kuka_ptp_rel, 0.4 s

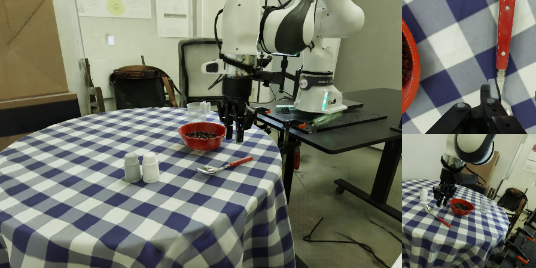R joints 28 24 -5 -126 4 152 11, 517 226 89, 2 3 -100, -17 98 2, 37. Camera 851 763 347, -38 -85 -37, -91 41 0

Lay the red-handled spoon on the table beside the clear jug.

PTP_REL {A1 -0.80, A2 -0.10, A3 0.75, A4 -0.05, A5 -0.26, A6 -0.04, A7 0.03}
GRIP(36.7)
